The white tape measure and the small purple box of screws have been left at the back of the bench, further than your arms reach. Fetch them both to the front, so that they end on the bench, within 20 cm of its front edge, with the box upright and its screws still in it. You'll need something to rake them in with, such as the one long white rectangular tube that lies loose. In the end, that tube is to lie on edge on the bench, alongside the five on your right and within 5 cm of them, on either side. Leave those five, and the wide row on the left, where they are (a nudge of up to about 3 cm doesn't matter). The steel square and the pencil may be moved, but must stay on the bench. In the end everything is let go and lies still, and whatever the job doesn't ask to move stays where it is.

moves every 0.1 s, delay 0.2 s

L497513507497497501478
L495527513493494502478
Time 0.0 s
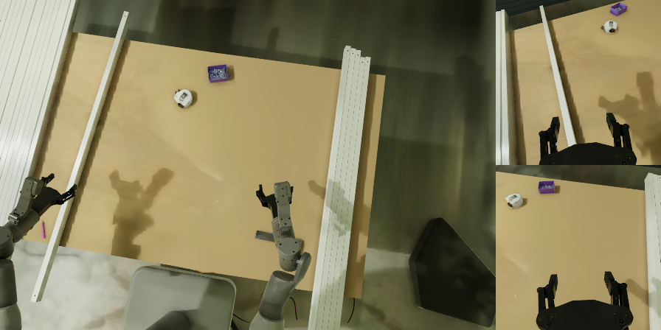C578 R518822306490559580599501512072e503808180 L356823310534558574590502457072e328810188

L498529514492495501486
L499528515493495501500
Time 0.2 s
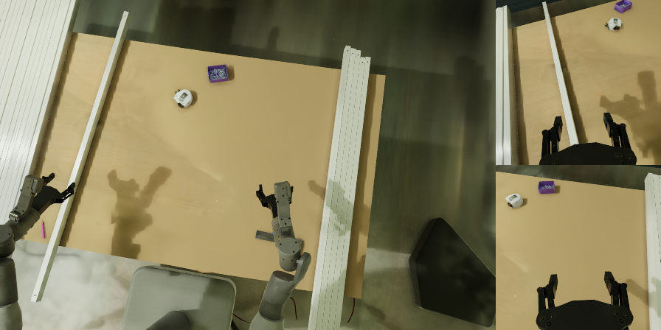C578 R518822306490559580599501512072e503808180 L354826312530561573592503460059e329811189

L497529515493494501500
L499527513493495501500
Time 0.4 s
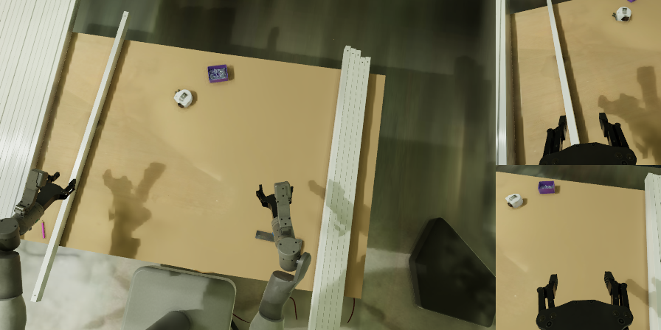C578 R518822306490559580599501512072e503808180 L352833316525566571594502465050e331811194

L500516508496497501500
L501513507496497500500
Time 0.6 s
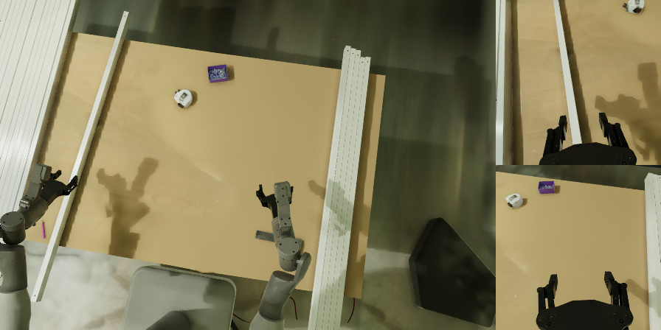C578 R518822306490559580599501512072e503808180 L352839318522570568595501469050e333812197

L499514507496497501500
L500513507497498501500
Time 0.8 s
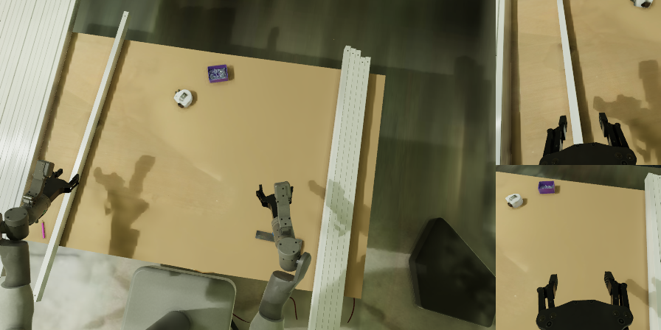C578 R518822306490559580599501512072e503808180 L351841319521571567595500470050e334812199

L501511505497498500500
L501510504497498500500
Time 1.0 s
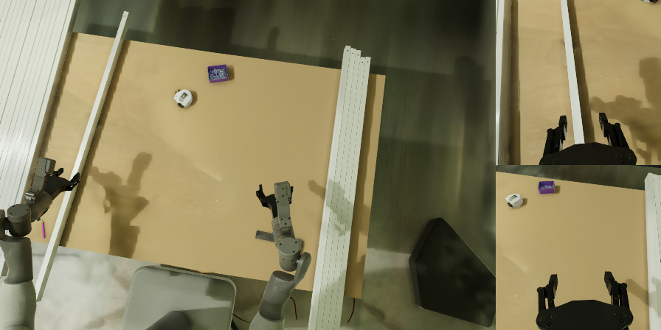C578 R518822306490559580599501512072e503808180 L351844321519573566596500472050e335812201

L501508504
L501507504498499501500
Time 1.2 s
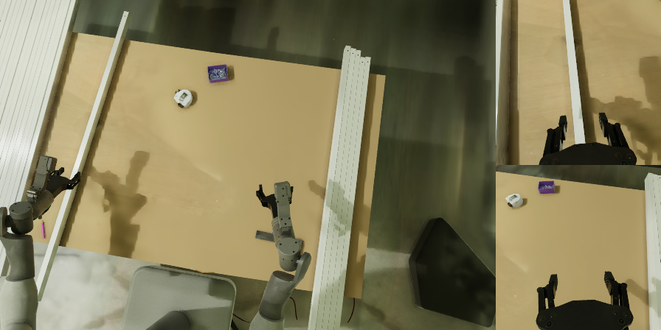C578 R518822306490559580599501512072e503808180 L350846322517574564597500474050e336812203

L501507504
L502507504498499500500
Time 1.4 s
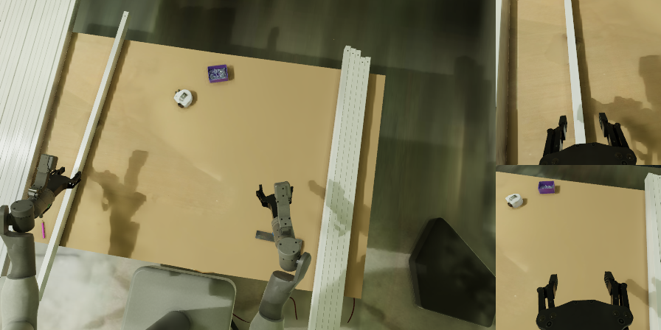C578 R518822306490559580599501512072e503808180 L350847322517575564597500475050e337812204

L501506502
L502502501
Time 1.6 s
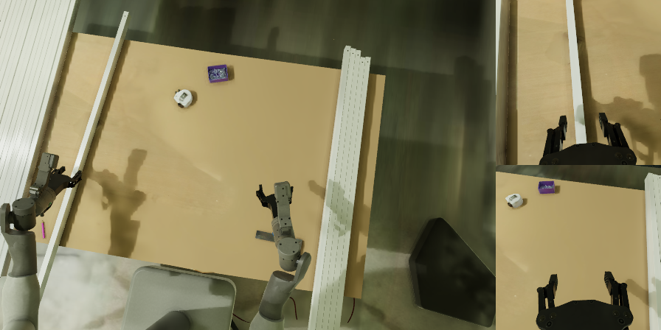C578 R518822306490559580599501512072e503808180 L350849323515576563597500476050e338812205

L502501500
hold
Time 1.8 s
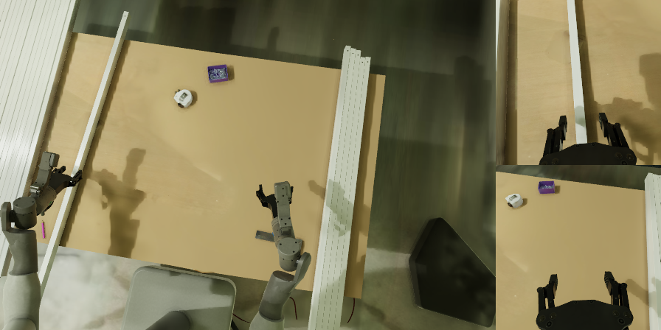C578 R518822306490559580599501512072e503808180 L350849324515576563597500476050e338812205

hold
hold
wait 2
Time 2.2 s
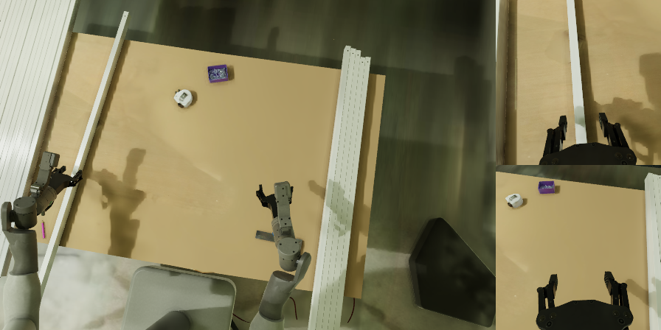C578 R518822306490559580599501512072e503808180 L350849324515576563597500476050e338812205

hold
L498515503497500501500
L495529505494499502500
L496529505495499501494
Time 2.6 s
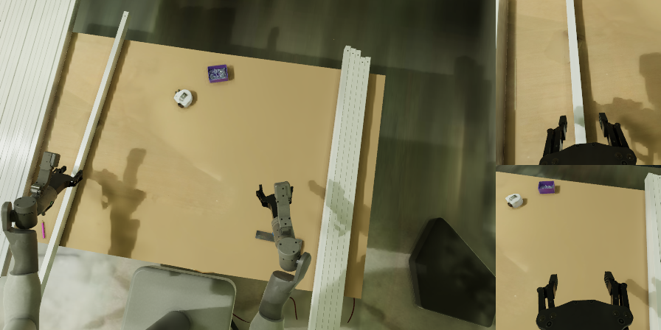C578 R518822306490559580599501512072e503808180 L350852324515578561597500476050e338812207

L499522505497500500494
L501515503499500500489
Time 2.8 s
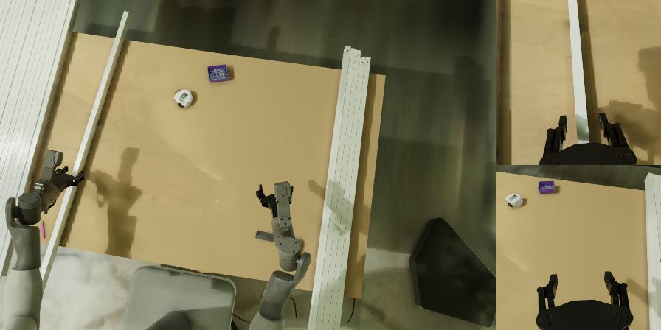C578 R518822306490559580599501512072e503808180 L349858325514580558597500477048e339811209

L501510502500500500492
L501504501500500500460
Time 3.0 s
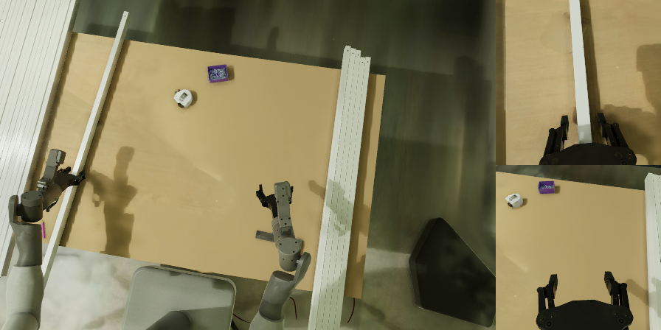C578 R518822306490559580599501512072e503808180 L349861326513581557597500477042e339811209

L500501500500500500461
L500499501500500500475
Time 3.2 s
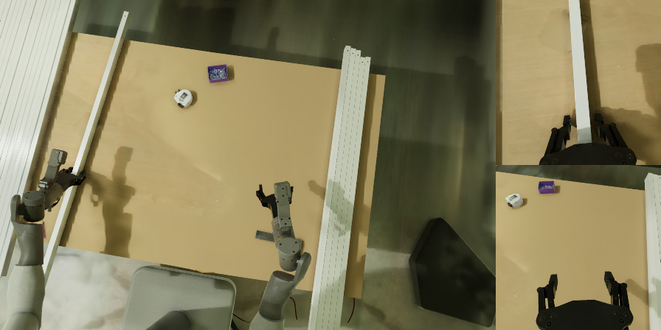C578 R518822306490559580599501512072e503808180 L349863326514581557597500477032e340811210

L500500500500500500483
L500499500500500500483
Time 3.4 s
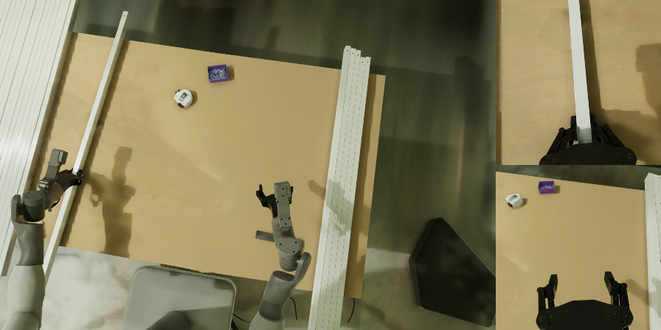C578 R518822306490559580599501512072e503808180 L349863326514581557597500477018e340811210

L500499500500500500483
L500492500
L500485500
L499474501498500501490
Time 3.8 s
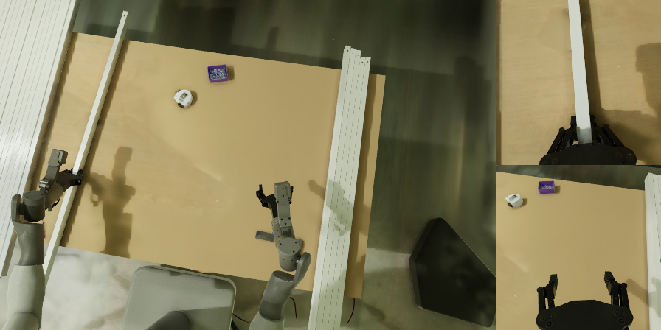C578 R518822306490559580599501512072e503808180 L350862325513581557597500477018e340811210

L499466503496500501490
L499475505
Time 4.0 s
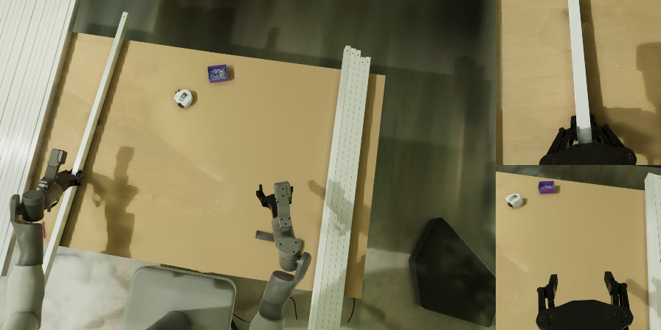C578 R518822306490559580599501512072e503808180 L350860325513582555597500477018e339811211

L498489504
L498497500e501500500
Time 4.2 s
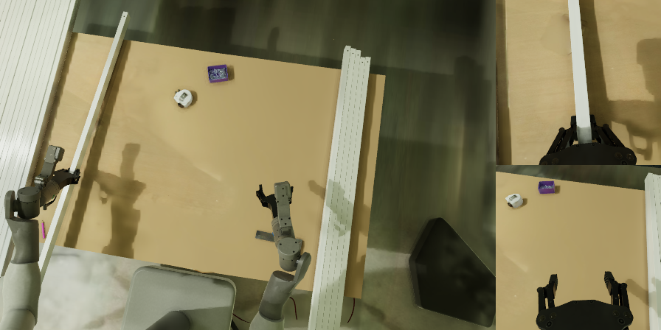C578 R518822306490559580599501512072e503808180 L350853326514583554597498477018e335809213

L497498501e511505499
L499497501e515507498
